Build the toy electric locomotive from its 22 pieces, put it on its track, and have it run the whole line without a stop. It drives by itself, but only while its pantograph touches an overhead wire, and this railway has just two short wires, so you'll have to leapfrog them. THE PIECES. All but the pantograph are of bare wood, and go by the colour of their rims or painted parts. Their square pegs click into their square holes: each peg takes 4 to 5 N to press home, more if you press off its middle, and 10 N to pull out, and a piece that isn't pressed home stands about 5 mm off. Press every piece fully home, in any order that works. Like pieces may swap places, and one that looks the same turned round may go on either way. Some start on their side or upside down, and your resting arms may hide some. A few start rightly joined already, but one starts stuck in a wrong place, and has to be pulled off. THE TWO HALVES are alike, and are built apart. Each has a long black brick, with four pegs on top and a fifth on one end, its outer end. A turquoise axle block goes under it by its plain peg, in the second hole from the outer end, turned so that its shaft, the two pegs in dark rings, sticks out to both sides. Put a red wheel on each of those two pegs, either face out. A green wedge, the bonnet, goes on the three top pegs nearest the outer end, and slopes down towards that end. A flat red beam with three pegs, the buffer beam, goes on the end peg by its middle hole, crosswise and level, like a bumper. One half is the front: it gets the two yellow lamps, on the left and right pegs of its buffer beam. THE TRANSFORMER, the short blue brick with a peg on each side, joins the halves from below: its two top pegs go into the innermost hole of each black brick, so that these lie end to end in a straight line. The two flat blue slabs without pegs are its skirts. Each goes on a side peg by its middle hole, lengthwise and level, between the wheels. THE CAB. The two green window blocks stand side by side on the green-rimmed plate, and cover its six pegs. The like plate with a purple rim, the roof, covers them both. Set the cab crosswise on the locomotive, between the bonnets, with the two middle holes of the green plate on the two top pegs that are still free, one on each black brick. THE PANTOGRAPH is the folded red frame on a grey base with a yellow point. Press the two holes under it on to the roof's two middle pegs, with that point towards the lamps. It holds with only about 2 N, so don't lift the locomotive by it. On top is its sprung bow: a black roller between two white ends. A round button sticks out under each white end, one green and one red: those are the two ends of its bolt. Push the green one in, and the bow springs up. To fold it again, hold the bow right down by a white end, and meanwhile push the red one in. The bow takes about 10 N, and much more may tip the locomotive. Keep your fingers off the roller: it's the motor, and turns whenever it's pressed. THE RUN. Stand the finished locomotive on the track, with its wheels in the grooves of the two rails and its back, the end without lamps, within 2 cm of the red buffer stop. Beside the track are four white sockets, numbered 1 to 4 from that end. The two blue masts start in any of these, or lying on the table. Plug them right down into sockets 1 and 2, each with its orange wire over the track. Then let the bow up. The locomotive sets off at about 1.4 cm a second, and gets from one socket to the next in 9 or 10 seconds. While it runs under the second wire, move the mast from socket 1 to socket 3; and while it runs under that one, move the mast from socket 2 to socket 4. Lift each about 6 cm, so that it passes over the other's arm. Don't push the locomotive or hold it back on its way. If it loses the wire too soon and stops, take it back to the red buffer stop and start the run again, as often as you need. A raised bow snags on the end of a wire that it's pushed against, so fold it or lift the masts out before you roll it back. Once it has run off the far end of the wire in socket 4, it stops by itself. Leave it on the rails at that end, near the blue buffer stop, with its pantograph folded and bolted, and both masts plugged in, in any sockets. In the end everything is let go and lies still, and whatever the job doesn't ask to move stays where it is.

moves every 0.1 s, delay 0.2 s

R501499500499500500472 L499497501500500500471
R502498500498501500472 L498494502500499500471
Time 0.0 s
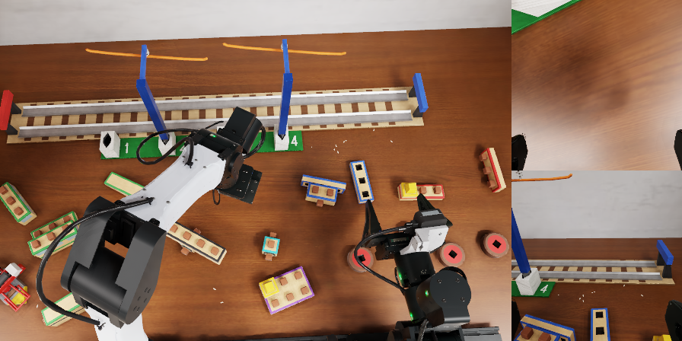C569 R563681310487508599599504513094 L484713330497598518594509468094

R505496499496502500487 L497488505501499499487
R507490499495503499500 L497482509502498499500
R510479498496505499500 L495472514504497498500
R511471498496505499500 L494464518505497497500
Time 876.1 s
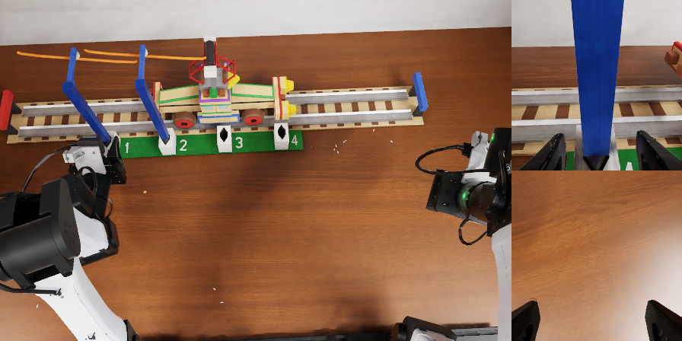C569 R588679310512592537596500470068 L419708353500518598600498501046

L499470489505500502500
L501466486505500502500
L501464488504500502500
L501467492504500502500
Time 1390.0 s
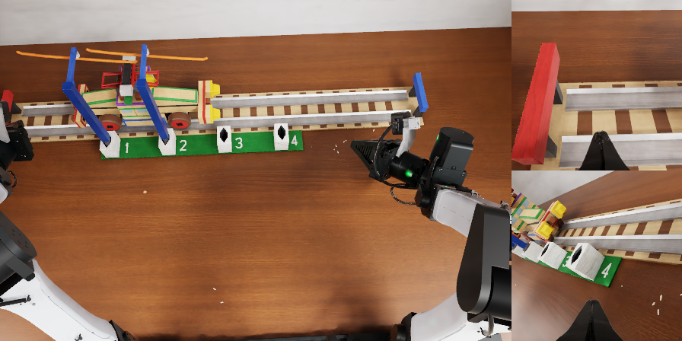C569 R550699346425531558562563547000 L370708363498548588600498503000

L497492505502502502500
L497494504
L499497503
hold
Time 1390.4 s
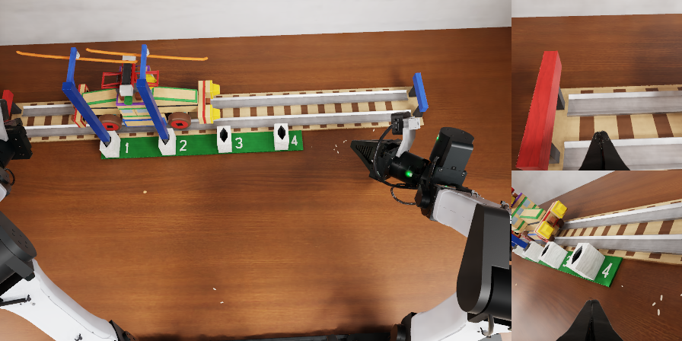C569 R550699346425531558562562547000 L369706364499547588600499502000

hold
hold
hold
hold
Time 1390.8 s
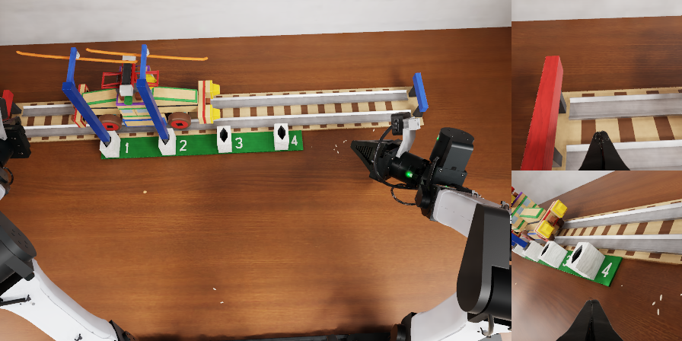C569 R550699346425531558562562547000 L369706365499547588600500501000

hold
L502499498
L503498496
L507495492
L510493488
L517490483499501500500
L521481481501502501500
L530474484502506502500
L540475488502510502500
L534482493502509502500
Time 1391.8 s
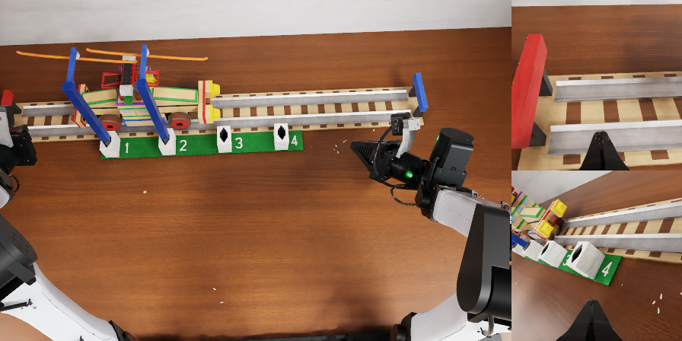C569 R550699346425531558562562547000 L374707360501549587600498500000

L540485494502511502500
L546488493501513501500
L543487493501512501500
L543484494502512502500
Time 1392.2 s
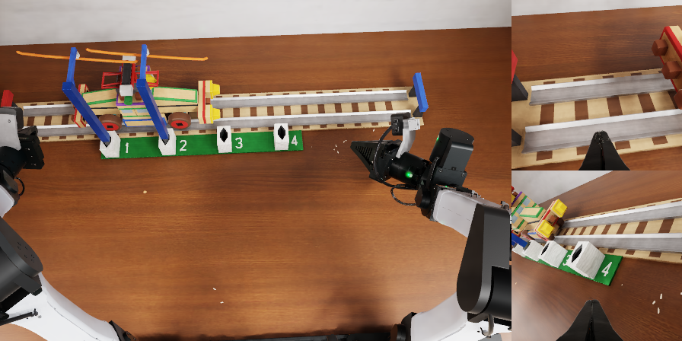C569 R550699346425531558562562547000 L382704358508549587600498492000

L541485493502512502500
L534487493502510501500
L531490497502508501500
L528493498502506501500
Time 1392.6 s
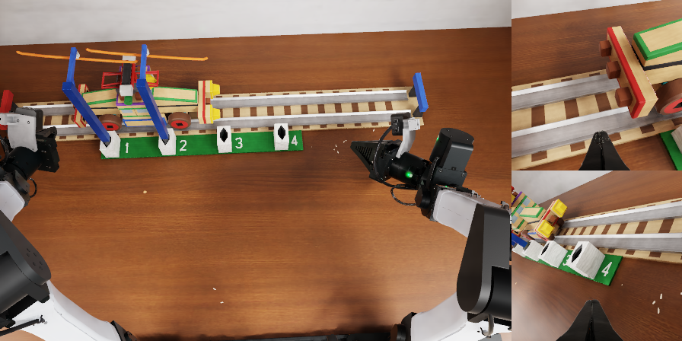C569 R550699346425531558562562547000 L393703356518549585598498480000

L525494498501504501500
L522493500502503501500
L518491502502502501500
L516492502
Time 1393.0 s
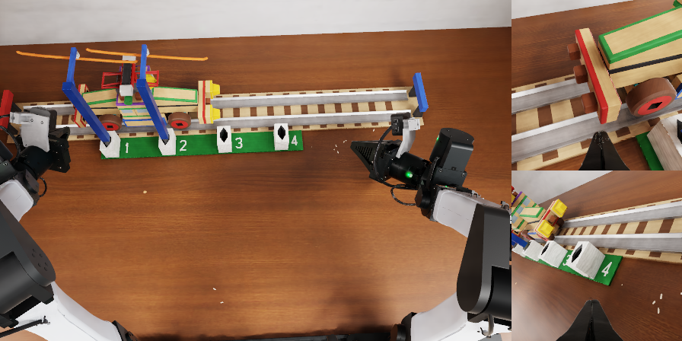C569 R550699346425531558562562547000 L399704357523549584597498475000

L515494502
L513495502
L513497501
L513499501
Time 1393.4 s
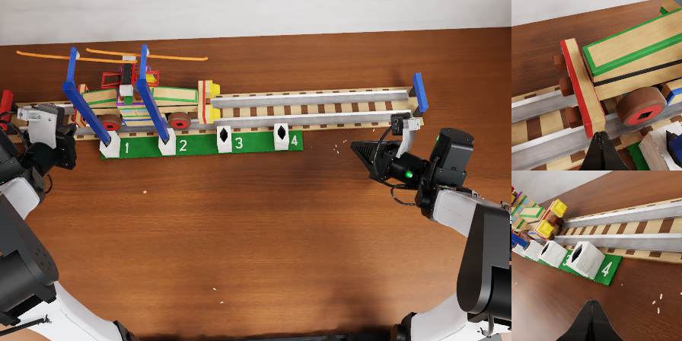C569 R550699346425531558562562547000 L402703359525548584596500472000

L511500499
L508500497
L506501495
L506501495
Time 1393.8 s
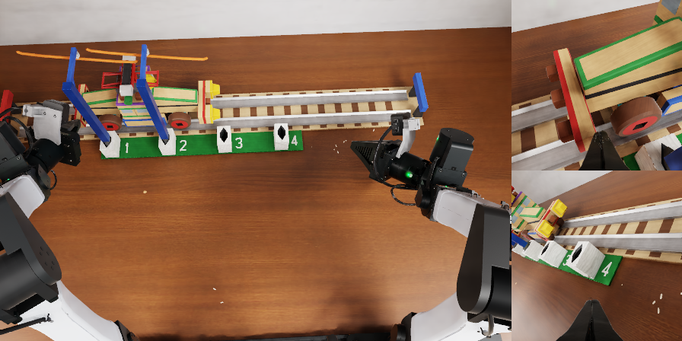C569 R550699346425531558562562547000 L404702361525547585596500472000

L506501495
L506500495
L506500495
L505498497
L504496498
L504495498
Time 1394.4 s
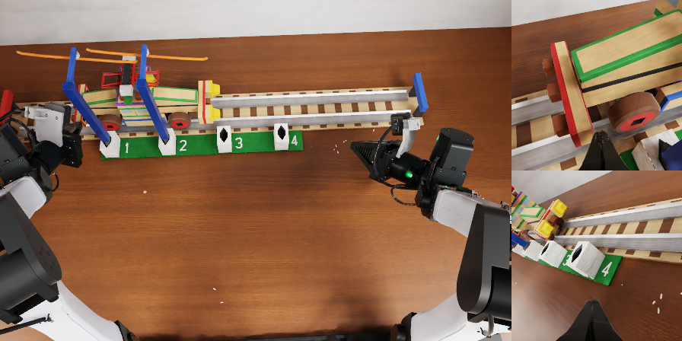C569 R550699346425531558562562547000 L405704360524548584596499473000

L505495498
L504495498
L504495498
L504495498
L504495498
L508494499
L512492500
L510493504
L505497506
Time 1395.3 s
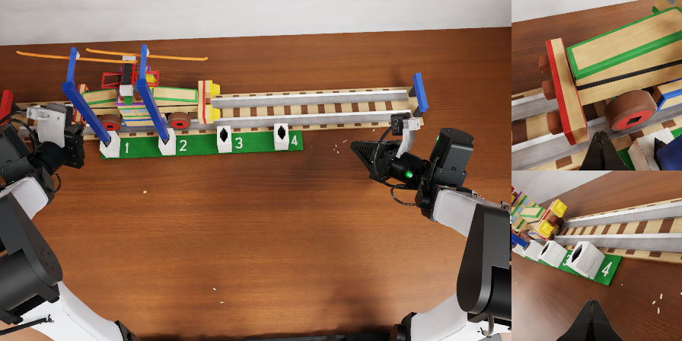C569 R550699346425531558562562547000 L406704360524549584596499473000

L502502508
L501504510
L501508512
L500511514
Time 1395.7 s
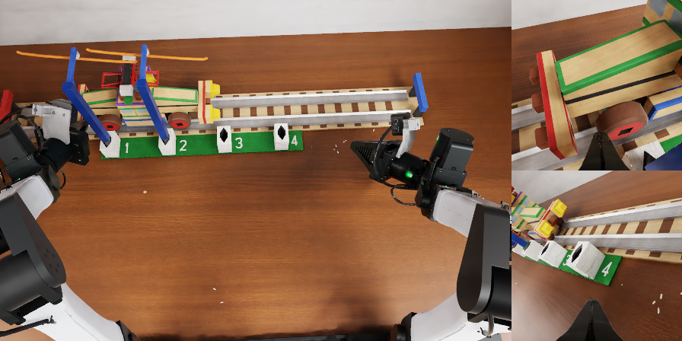C569 R550699346425531558562562547000 L409703361524548584596500473000

L498511514
L497507513
L494503511
L492502509501498500500
